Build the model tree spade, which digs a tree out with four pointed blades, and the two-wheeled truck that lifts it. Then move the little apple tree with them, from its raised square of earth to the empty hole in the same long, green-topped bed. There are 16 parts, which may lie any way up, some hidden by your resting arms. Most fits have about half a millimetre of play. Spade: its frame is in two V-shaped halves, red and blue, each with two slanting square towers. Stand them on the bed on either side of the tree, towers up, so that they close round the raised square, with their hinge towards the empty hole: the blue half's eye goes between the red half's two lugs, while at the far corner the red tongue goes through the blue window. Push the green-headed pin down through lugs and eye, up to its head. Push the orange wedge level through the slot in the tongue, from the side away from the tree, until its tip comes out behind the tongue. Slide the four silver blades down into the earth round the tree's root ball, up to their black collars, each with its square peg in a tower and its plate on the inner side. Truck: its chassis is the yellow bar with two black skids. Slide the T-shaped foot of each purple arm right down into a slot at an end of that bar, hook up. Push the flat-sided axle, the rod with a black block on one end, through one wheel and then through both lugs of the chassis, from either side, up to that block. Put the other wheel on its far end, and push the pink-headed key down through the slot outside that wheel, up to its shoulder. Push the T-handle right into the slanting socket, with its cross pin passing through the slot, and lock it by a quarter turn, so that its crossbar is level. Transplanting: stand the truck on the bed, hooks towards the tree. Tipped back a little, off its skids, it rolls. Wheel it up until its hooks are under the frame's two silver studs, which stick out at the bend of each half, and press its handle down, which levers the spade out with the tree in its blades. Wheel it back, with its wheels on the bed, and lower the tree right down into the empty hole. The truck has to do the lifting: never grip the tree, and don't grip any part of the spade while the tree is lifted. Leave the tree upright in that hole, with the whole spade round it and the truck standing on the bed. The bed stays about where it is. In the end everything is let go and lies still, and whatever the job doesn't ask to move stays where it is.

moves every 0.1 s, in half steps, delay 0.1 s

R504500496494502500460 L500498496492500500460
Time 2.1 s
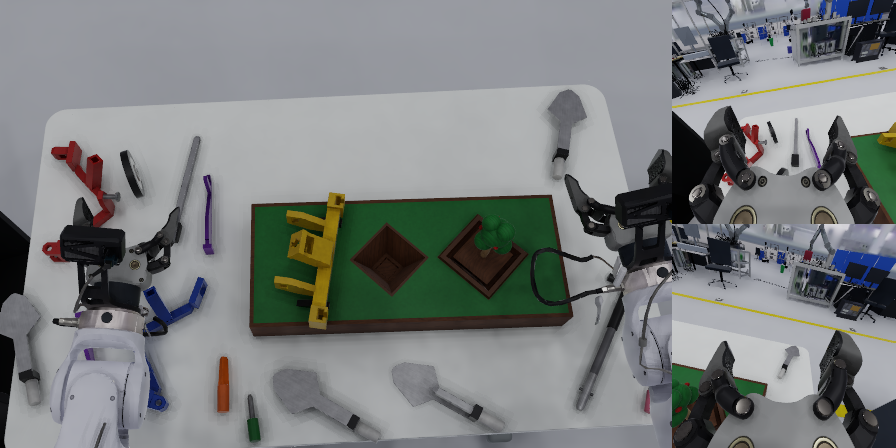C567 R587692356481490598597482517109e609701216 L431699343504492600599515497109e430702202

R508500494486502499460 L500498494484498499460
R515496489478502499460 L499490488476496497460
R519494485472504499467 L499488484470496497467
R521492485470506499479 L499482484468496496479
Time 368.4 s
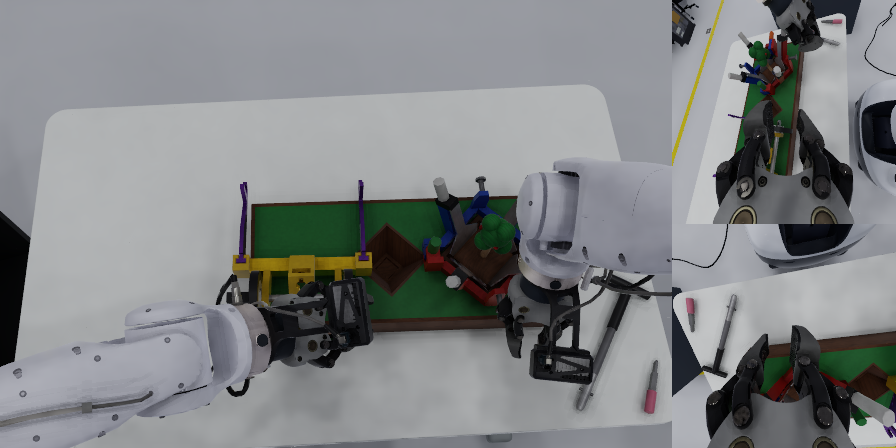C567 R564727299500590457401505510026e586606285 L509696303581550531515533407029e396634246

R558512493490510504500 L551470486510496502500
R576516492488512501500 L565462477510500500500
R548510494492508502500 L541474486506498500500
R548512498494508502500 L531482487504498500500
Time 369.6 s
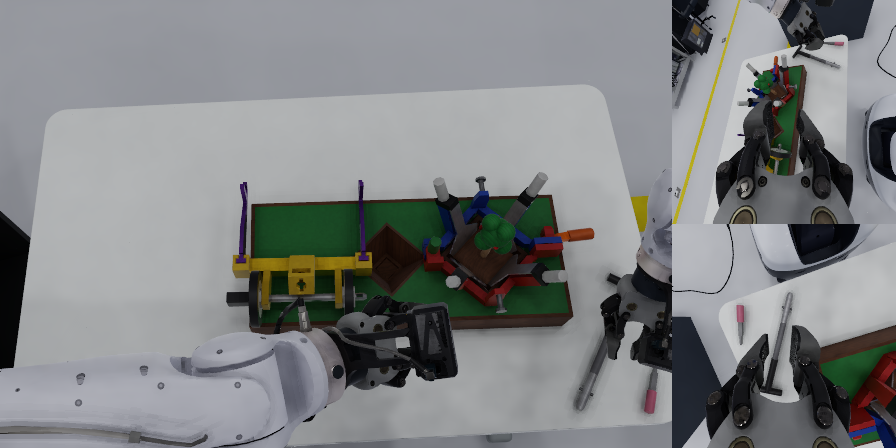C567 R598734299485583447404500527026e605618284 L526685298579547538518542411029e403634257

R560520511500504500500
R572524509500506498500
R546516504
R538516506500502498500
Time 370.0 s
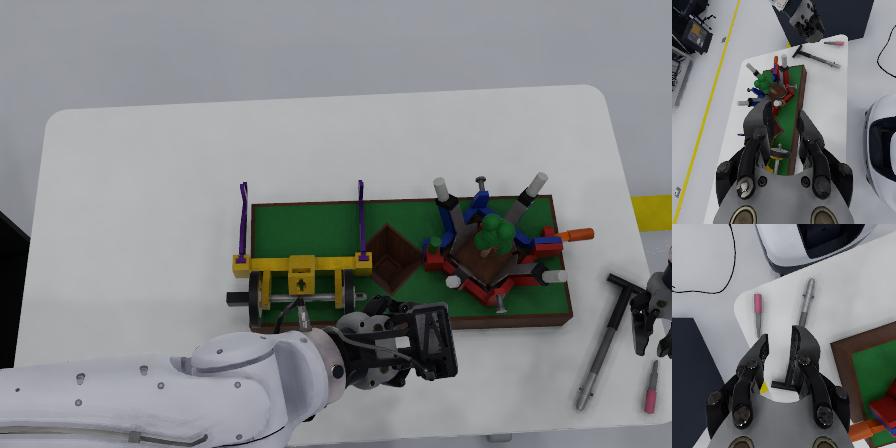C567 R609737301483583447405500530026e607624285 L526685298579547539518542411029e403634257

R536518506502502498500
R536520502
R530516501
R524512501500502498500
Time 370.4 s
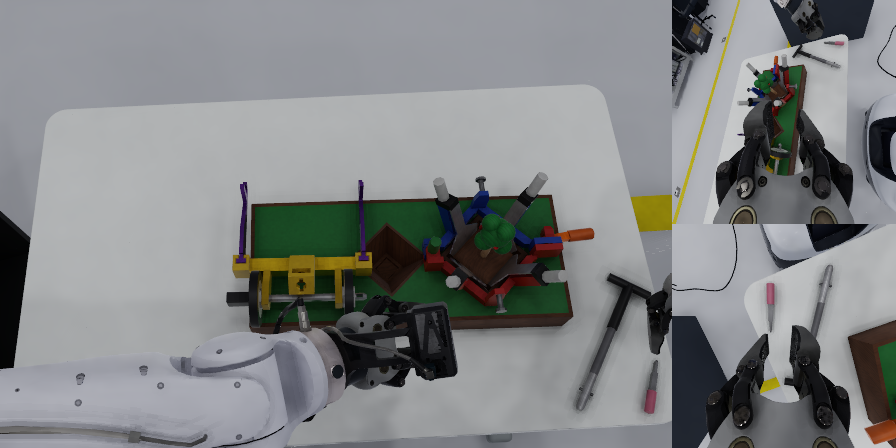C567 R616740302483584448405500531026e609628284 L526685298579547539518542411029e403634257

R516508501
R510510496
R506514494
R504516494
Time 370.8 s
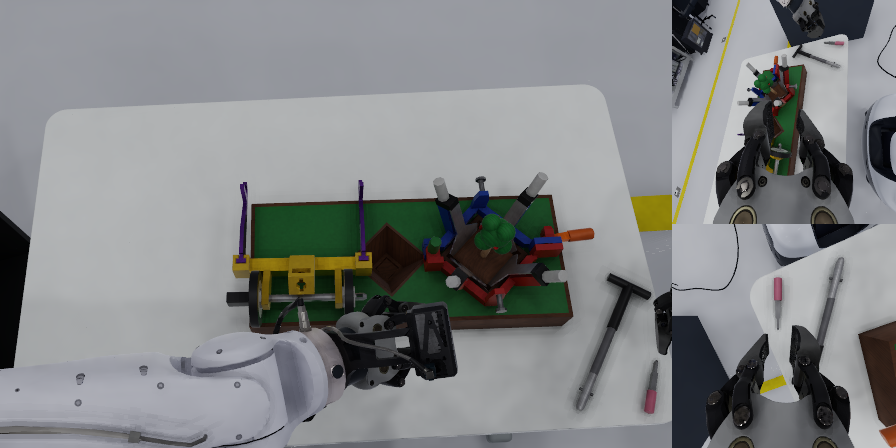C567 R619742302484584448405501532026e610631284 L526685298579547539518542411029e403634257

R502514494
R502514494
R500510496
R500506500
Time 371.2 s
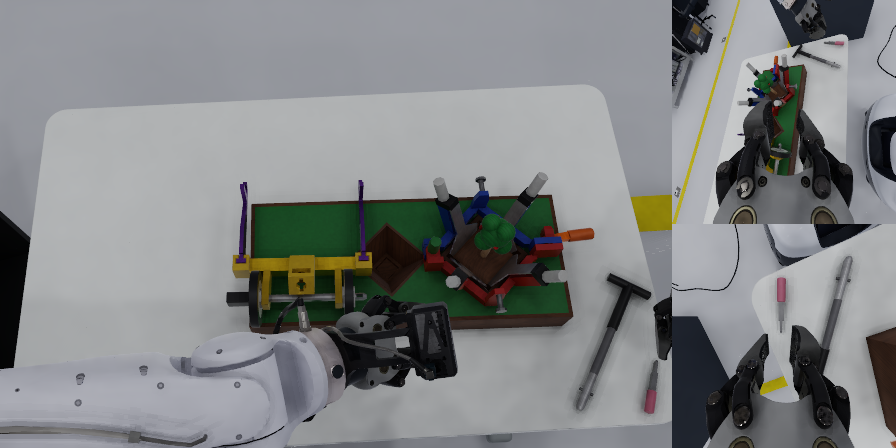C567 R620745301484584448405501532026e610632284 L526685298579547539518542411029e403634257

hold
hold
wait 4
R498504496
R496508494
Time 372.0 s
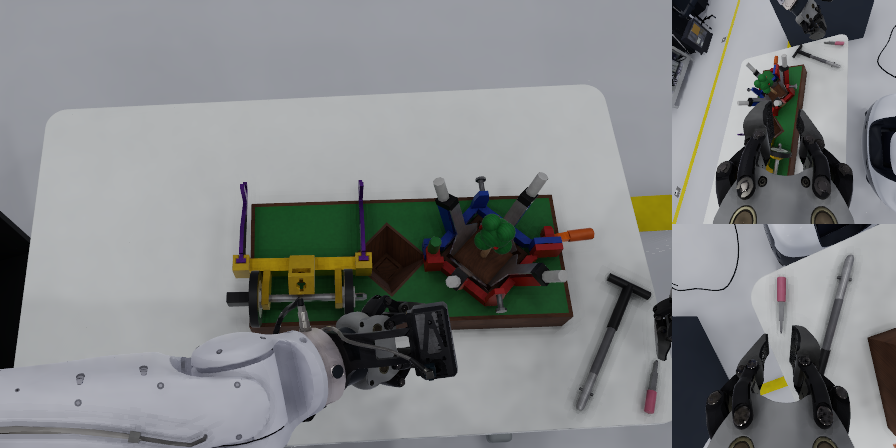C567 R620746301484584448405501532026e610633284 L526685298579547539518542411029e403634257

R496510492
R496512492
R496512490
R496510492500502500500
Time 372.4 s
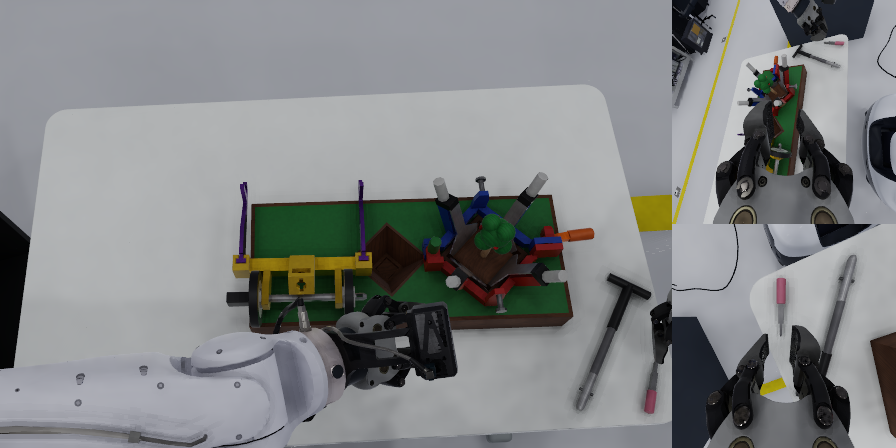C567 R619747300484584449405501532026e610634284 L526685298579547539518542411029e403634257

R496510492
R496512490
R496510490
R498510492
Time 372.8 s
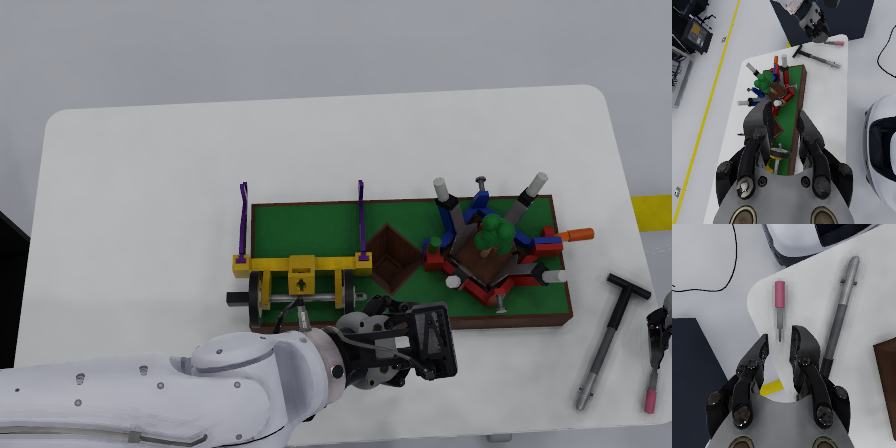C567 R618749298483584449405501532026e611634284 L526685298579547539518542411029e403634257

R498512492
R498512492
R496512492
R496512492
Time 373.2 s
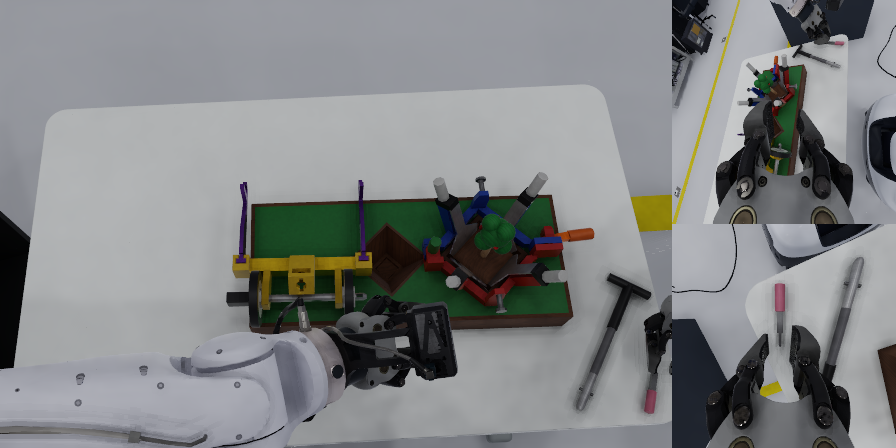C567 R618751297483584449405501532026e611636284 L526685298579547539518542411029e403634257

R496510492
R496510492
R496512492
R496510492
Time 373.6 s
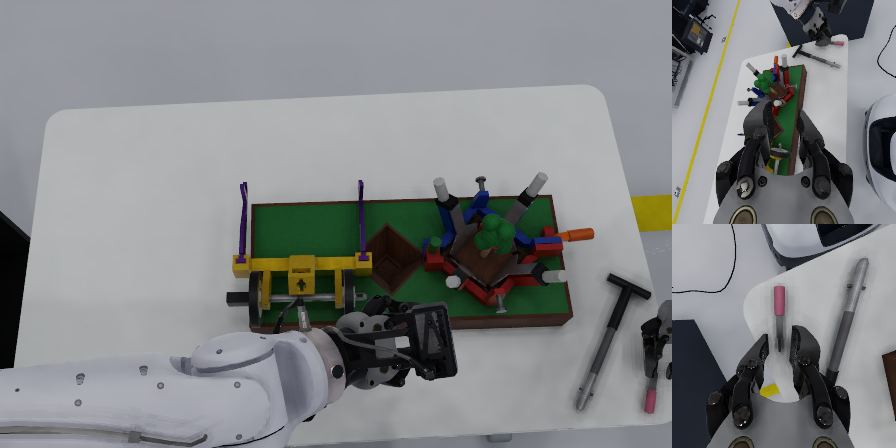C567 R618754296483584449405501533026e611636284 L526685298579547539518542411029e403634257

R498506494
hold
hold
hold
R500502498500500500473
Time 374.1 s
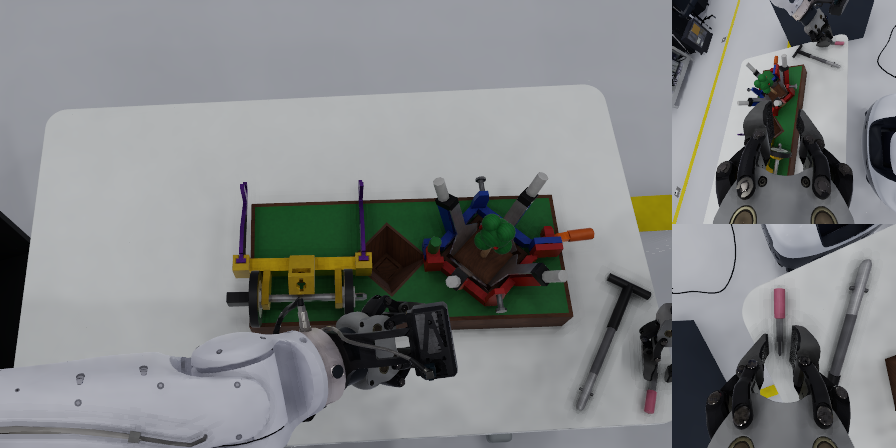C567 R618754295483584449405501533026e610637284 L526685298579547539518542411029e403634257

R500502498500500500473
R502500498500500500485
R500500498500500500493
R500500498500500500493
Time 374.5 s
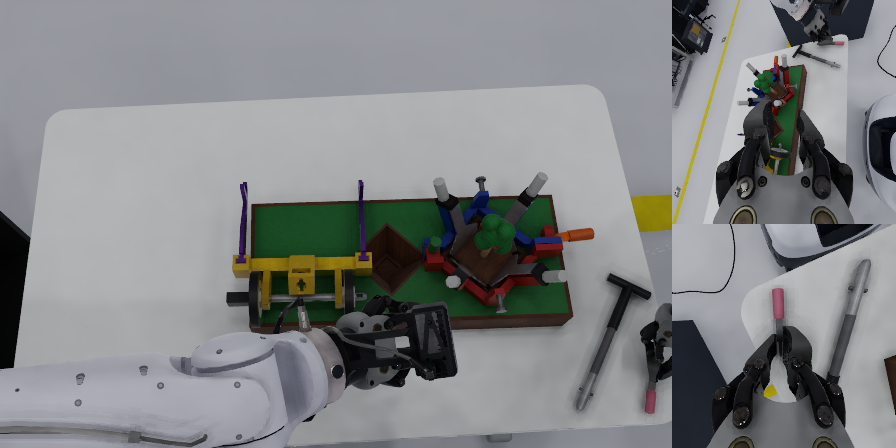C567 R617755295483584449405500533007e611637284 L526685298579547539518542411029e403633257

R502500500500500500493
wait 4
R500486500 L499494512494496504505
R500472500 L497484522486494507505
R500448504 L498468538481494511500
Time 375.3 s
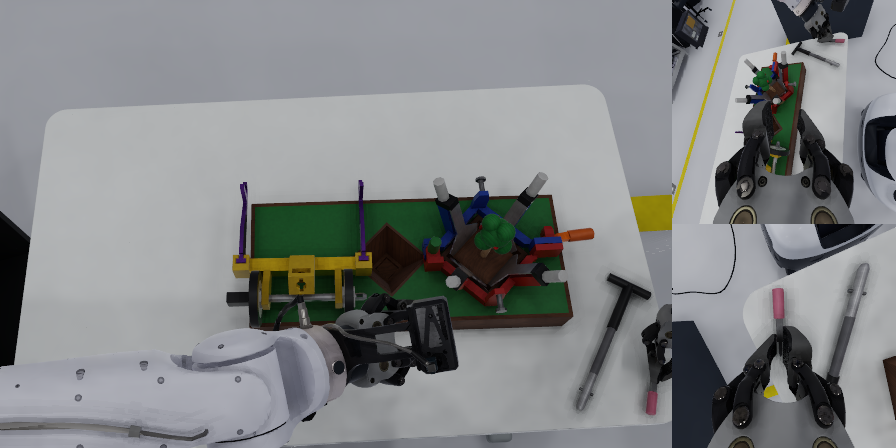C567 R617753295483584449405500533007e611635284 L525685299577551538519538409032e403632257

R500432504 L498462548477492513500
R500448504 L500468538486494507500
R492448506500504504493 L500470538486492507500
R486436503500506506493 L498472540477490513500
